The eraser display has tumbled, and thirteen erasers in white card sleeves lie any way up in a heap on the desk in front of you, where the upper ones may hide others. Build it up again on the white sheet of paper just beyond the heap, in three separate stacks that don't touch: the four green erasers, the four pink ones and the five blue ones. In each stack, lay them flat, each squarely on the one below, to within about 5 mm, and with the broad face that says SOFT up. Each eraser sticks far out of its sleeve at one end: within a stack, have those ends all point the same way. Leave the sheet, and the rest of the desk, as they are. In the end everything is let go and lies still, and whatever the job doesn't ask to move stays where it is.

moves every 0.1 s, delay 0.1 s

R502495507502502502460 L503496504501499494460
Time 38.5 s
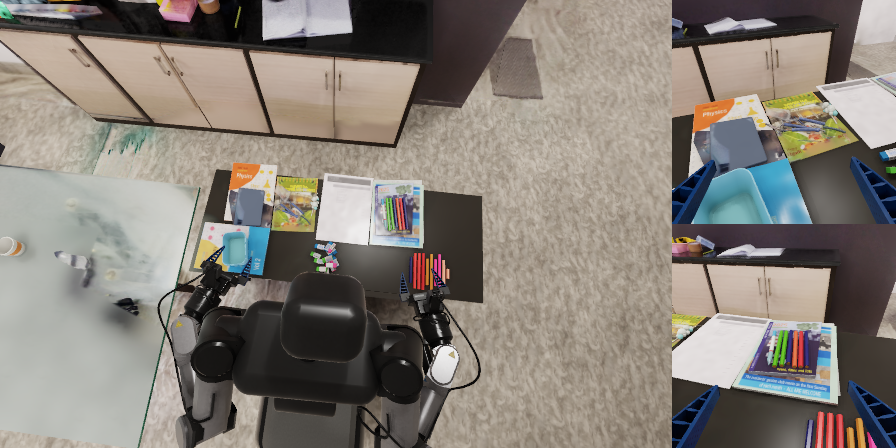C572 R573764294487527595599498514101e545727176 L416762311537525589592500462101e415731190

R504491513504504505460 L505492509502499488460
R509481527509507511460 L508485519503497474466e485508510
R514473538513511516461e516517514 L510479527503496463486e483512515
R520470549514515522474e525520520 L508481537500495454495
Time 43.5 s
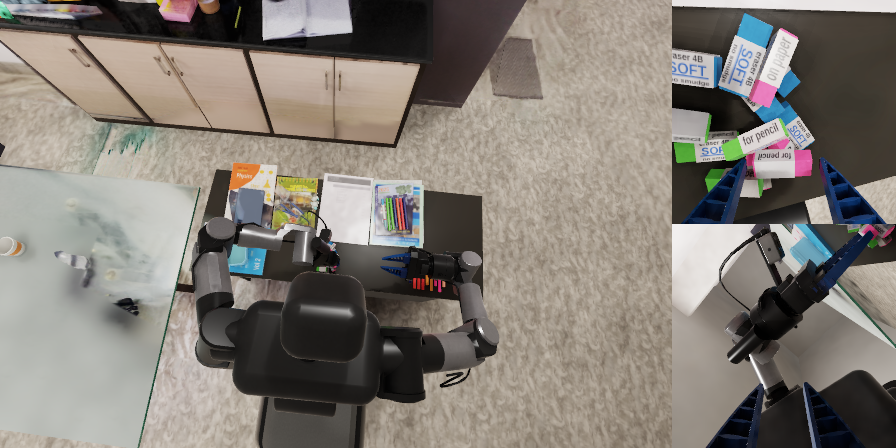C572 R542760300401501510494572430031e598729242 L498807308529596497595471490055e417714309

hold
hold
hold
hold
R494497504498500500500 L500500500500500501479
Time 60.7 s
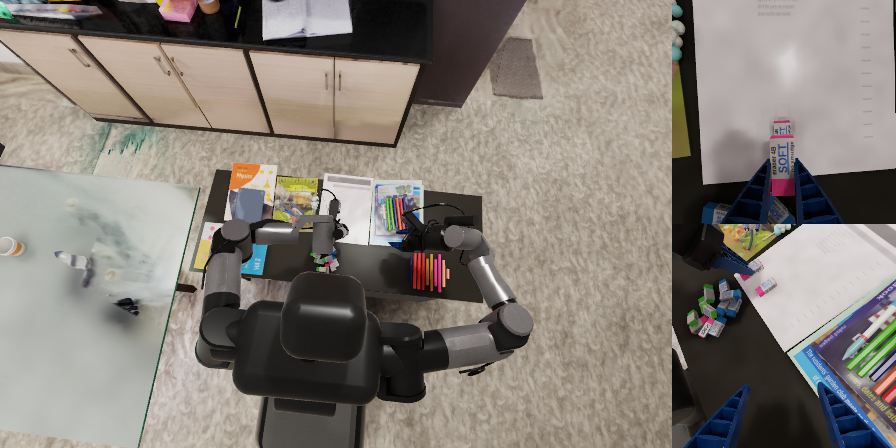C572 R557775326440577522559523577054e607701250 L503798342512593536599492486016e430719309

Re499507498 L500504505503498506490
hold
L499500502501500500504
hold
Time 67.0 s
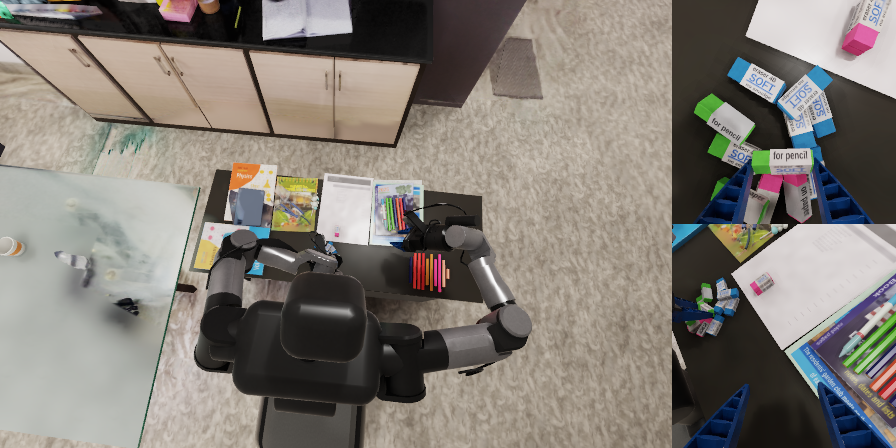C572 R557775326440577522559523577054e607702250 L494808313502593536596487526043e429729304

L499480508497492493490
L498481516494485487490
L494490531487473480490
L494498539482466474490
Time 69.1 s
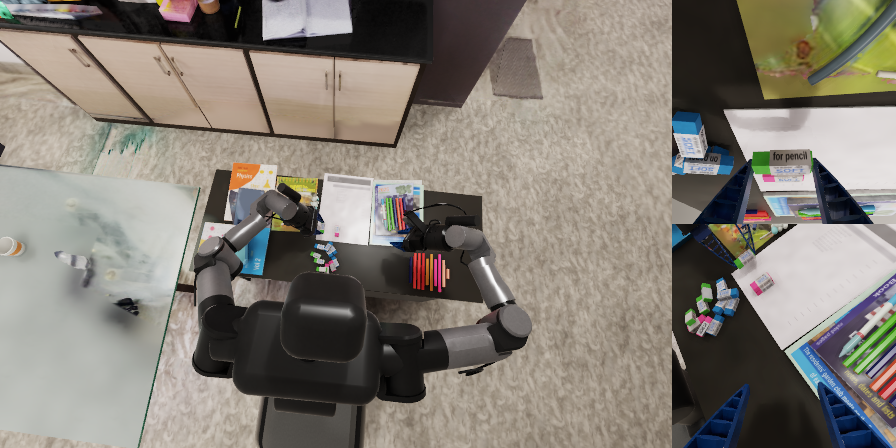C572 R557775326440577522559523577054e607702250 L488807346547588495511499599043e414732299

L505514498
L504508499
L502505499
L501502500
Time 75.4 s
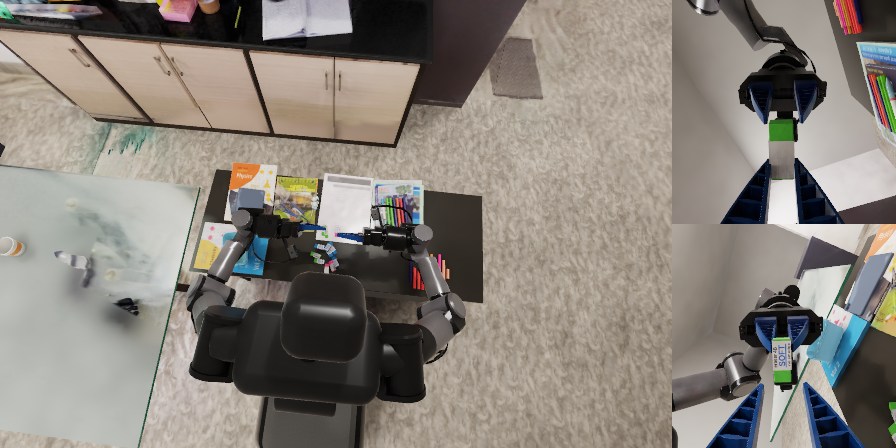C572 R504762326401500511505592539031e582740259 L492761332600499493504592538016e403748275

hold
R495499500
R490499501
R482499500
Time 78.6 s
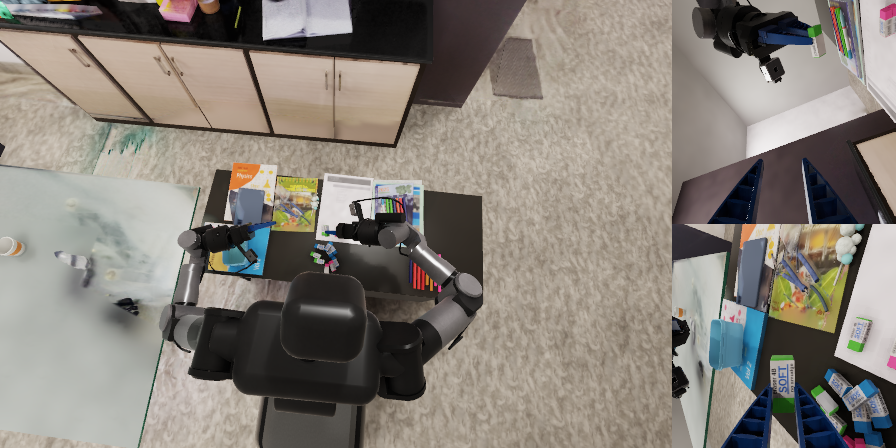C572 R494780334424561521565574517016e589723272 L446760337596499527491592538029e387744255

R496512507498504483490
R492515509498504478504
R494525513496509470500
R489525515497509466490
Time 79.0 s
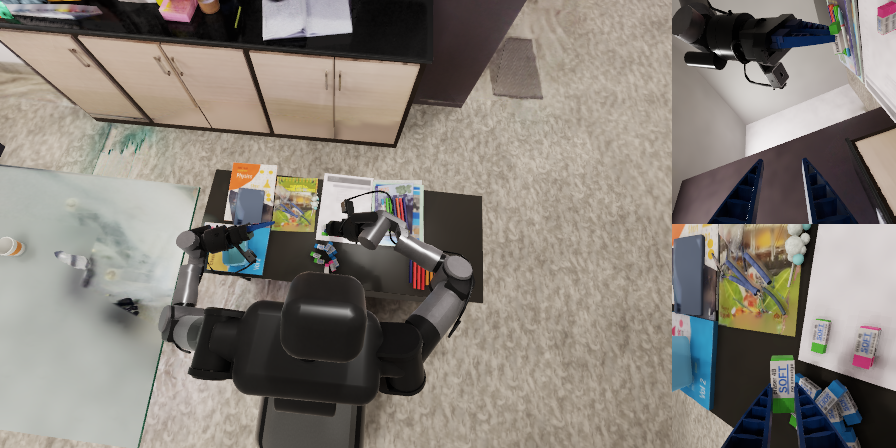C572 R493790337455586523589546503016e576717286 L446760337596499528490592538029e387744254

R491524515497509468490
R491523514498508470504e417501525
R494516511499506478500e436503512
R493510506499504487490
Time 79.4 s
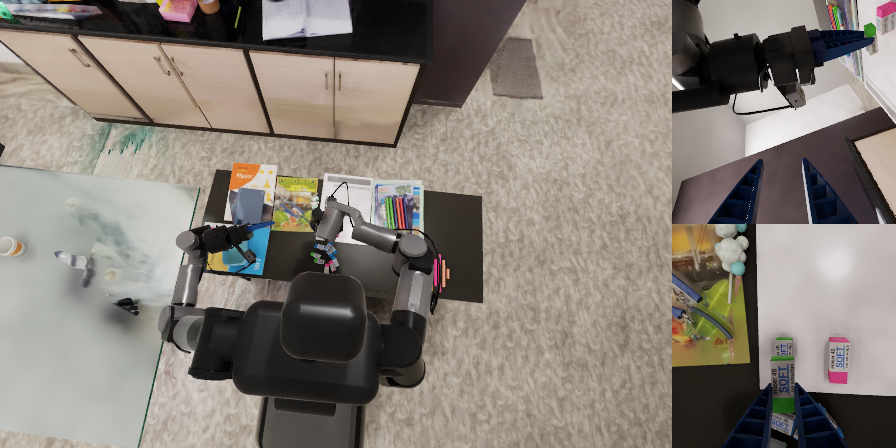C572 R491799342493597521599509491016e553717298 L445760337596499528490592538029e387744254

R499504505500503494490
R499500503500501498504
R501499502
R501499501500500500490
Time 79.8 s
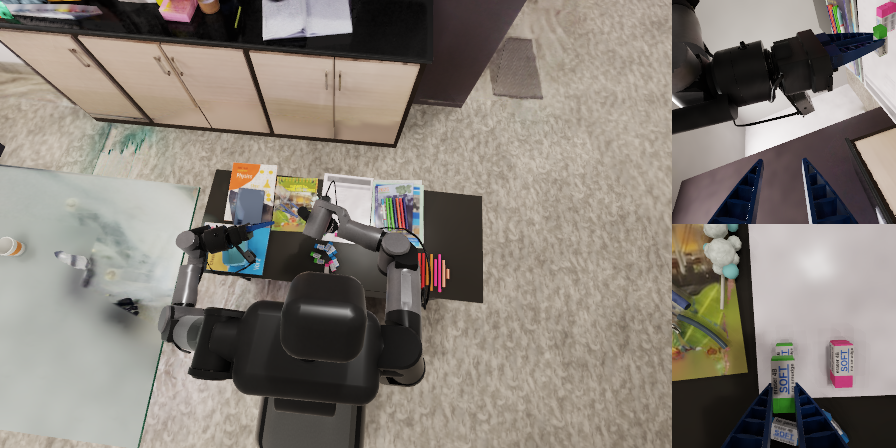C572 R490801343502598520599501488016e543717299 L445760337596499528490592538029e387744254

hold
R500499501500500500504
hold
R500500501500500500490
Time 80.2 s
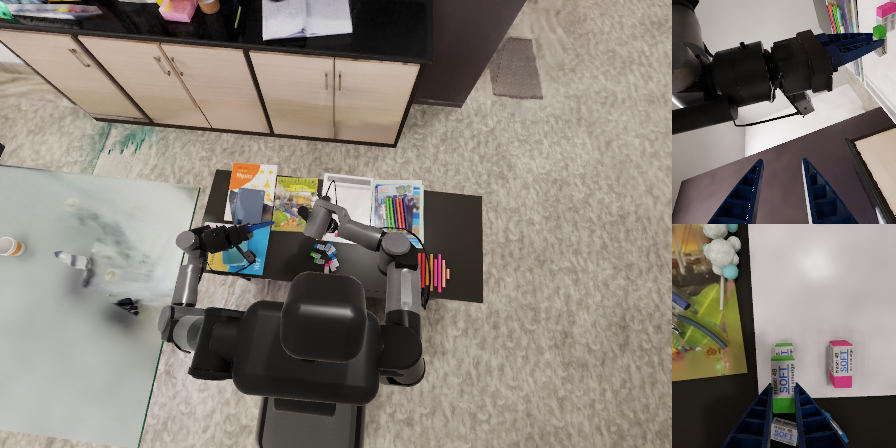C572 R490801343502598520599501488016e543717299 L445760337596499528490592538029e387744254

hold
R500500500500500500504
hold
R500500500500500500490
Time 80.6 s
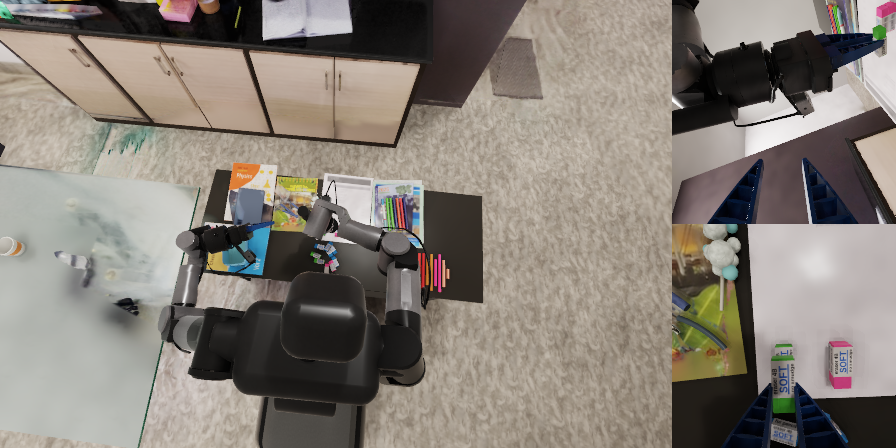C572 R490801343502598520599501488016e543717299 L445760337596499528490592538029e387744254

R500504499
R500508499500500500504
R501516498
R501521498501500499490
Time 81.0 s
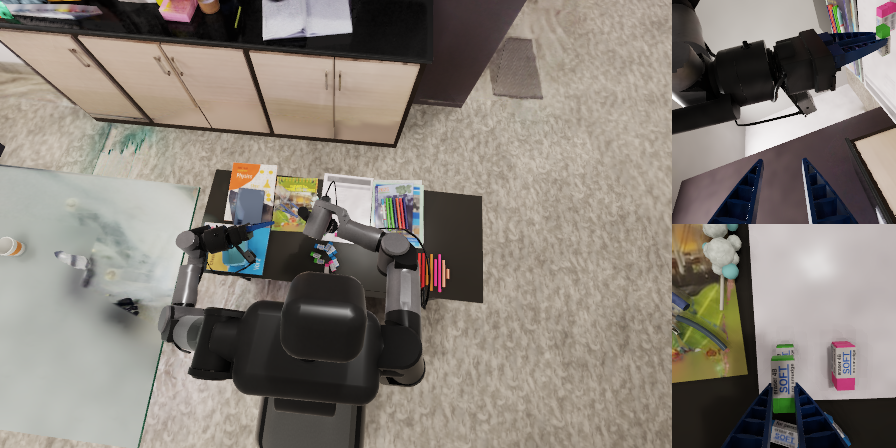C572 R490802343501598521599501488016e543718298 L445760337596499528490592538029e387744254

R501519498
R501514499500500500504
R502508501
R502505500499500499490
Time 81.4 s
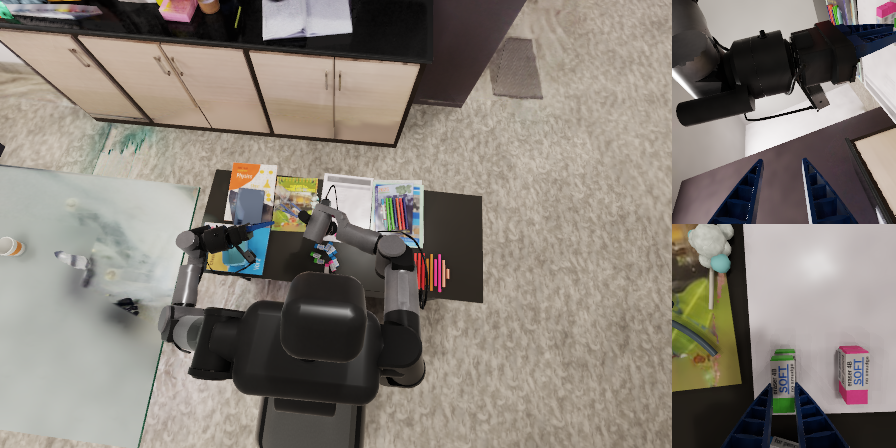C572 R490808343502598521599501488016e541720297 L445760337596499528490592538029e387744254

R501502500
hold
hold
hold
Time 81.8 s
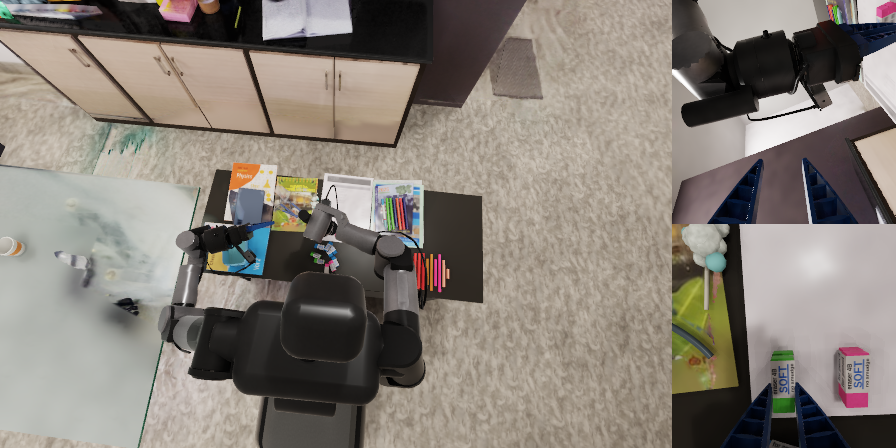C572 R490809343502598521599500488017e541721297 L445760337596499528490592538029e387744254

R500501500500500500514
R500500500500500500513
R500496499500500500510
R500492499
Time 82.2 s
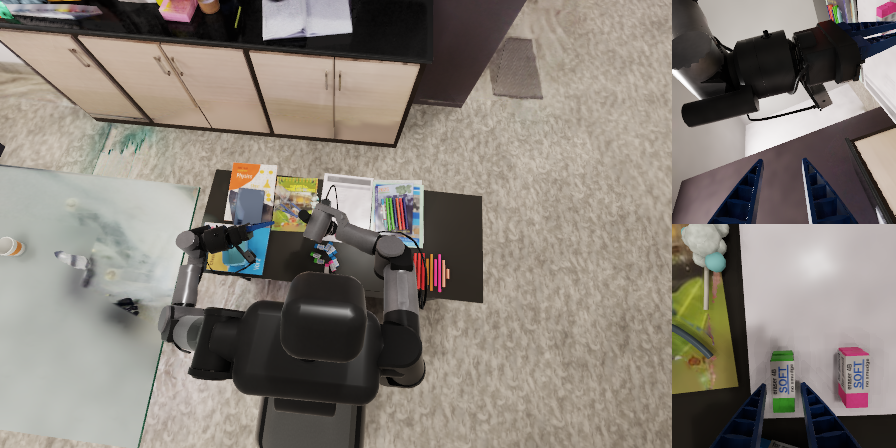C572 R490809343502598520599500488028e541721297 L445760337596499528490592538029e387744254

R500485497500506502500
R500479496499513503500
R502482492497527506500
R503487490495539508500
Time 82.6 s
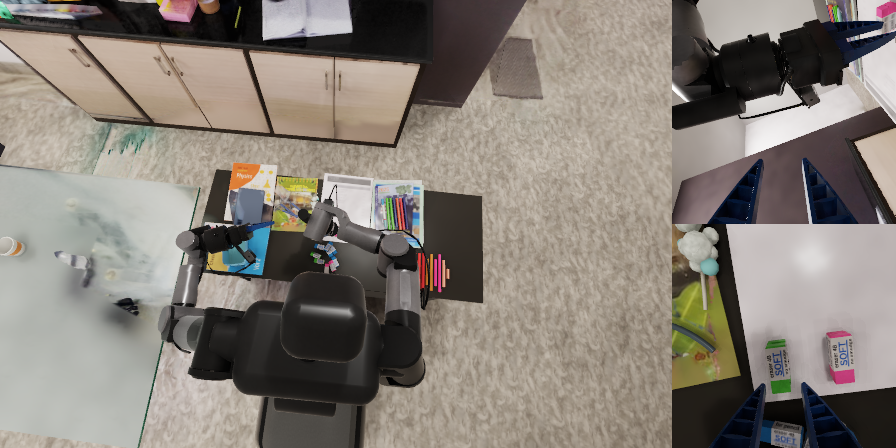C572 R490802341503598518594504466028e544720298 L445760337596499528490592538029e387744254

R505493487494545509526
R504495486493549508526
R505496485493550507515
R505495486493550506500e508517490
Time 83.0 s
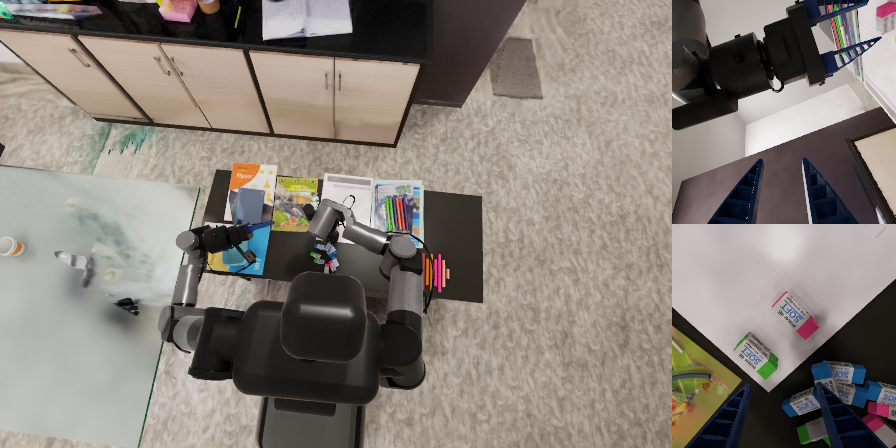C572 R492800336501600509556507418052e547722296 L445760337596499528490592538029e387744254

R506495486492550505500e506517490
R504496485491550504500
R504496486492547502500
R503496487493544501500
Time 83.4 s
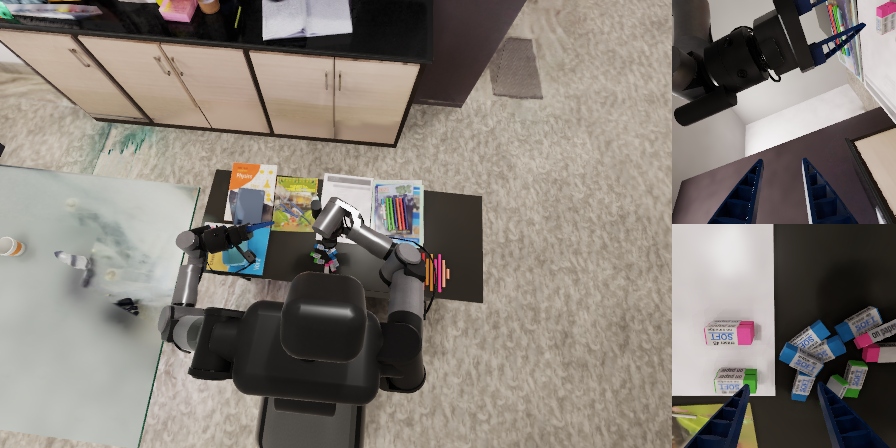C572 R495798330499600497476497403053e550727293 L445760337596499528490592538029e387744254

R502497491495531501500
R501498494497519501500
R501499497498508500500e504495503
Re503493504
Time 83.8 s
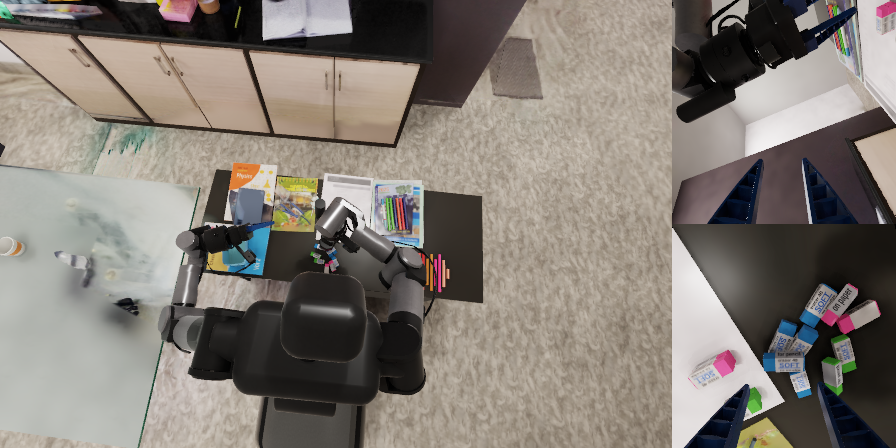C572 R496797327496600492447491416053e551729291 L445760337596499528490592538029e387744254

R502500503
hold
hold
hold
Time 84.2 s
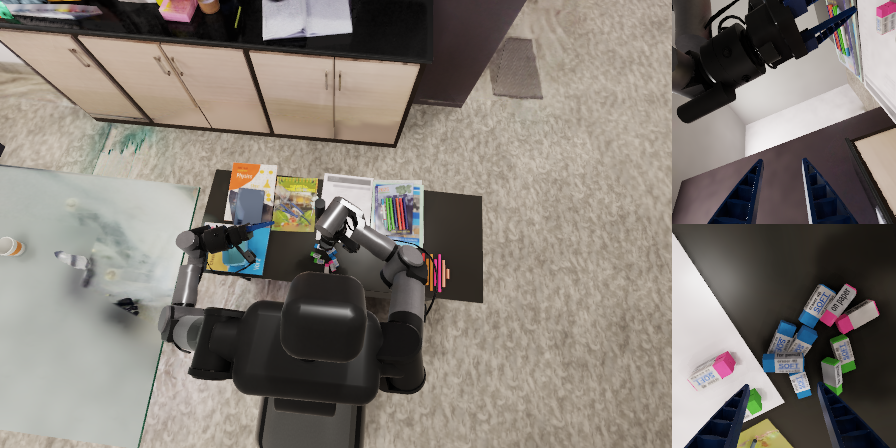C572 R496797328497600492447492415053e551728292 L445760337596499528490592538029e387744254

hold
R499506499
R499512499
R500522498
R500528497
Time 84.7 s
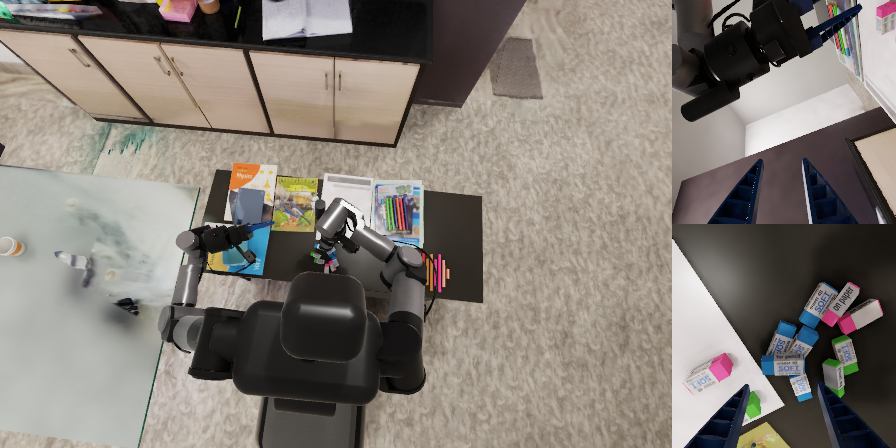C572 R496801328496600493447492415053e551729291 L445760337596499528490592538029e387744254

R500526496e498503498
R500520497e499501500
R502511500
R501505500
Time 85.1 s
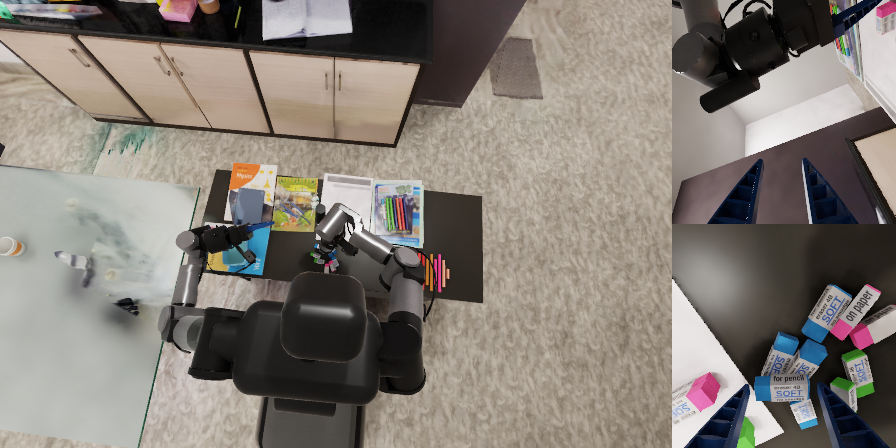C572 R496809327496600492447491416053e550731290 L445760337596499528490592538029e387744254

R499502499
R500502499
hold
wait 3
R500500500500500500480
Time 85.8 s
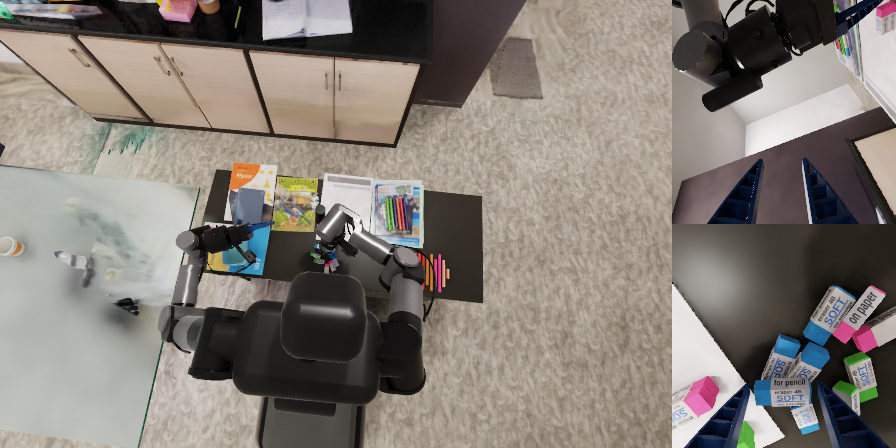C572 R496810327497600492447492416053e549731290 L445760337596499528490592538029e387744254

R500500500500500500480
R500500500500500500488
R500500500500500500491
R500500500500500500491
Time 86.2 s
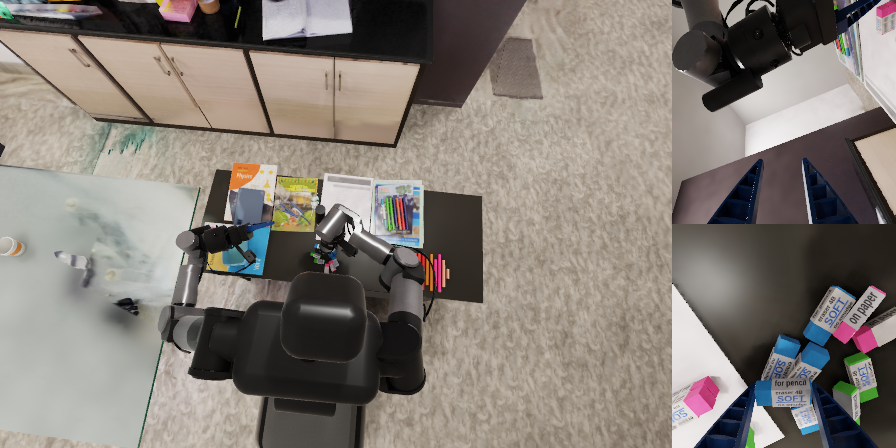C572 R496810327497600492447492416043e550730291 L445760337596499528490592538029e387744254

R500500500500500500491
R500499500
R500498500
R501491501501497500490
R501483502501495500490
R503483504501480500490
R505485507501467501490
R510492509502457500490
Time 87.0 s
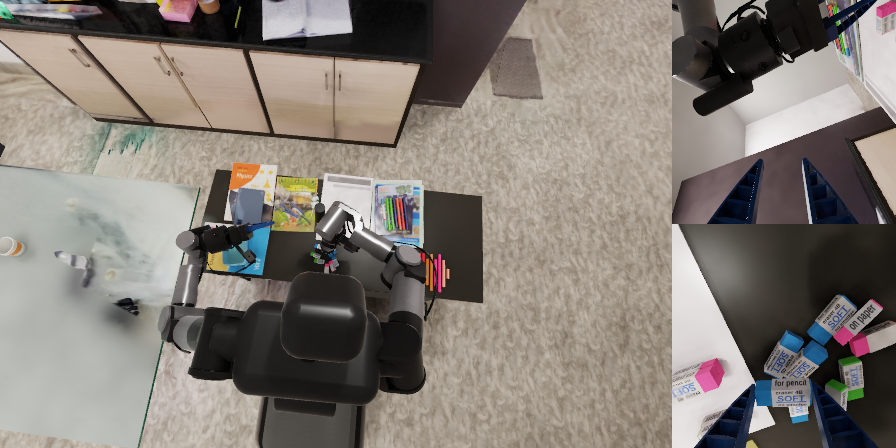C572 R496805327498600492467492406043e551728292 L445760337596499528490592538029e387744254

R513497510502450500490
R513499509501448499490
R513499510501448499490
R512498510500448499490
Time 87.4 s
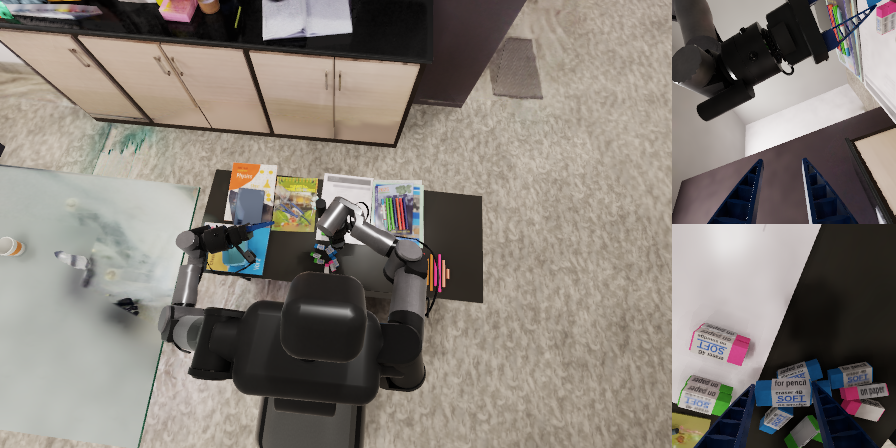C572 R501804330502600494540494409043e551723295 L445760337596499528490592538029e387744254

R513498510499448499490
R512499511498448499490e495496503
R512499511498448499490e495498501
R510499509497449500490
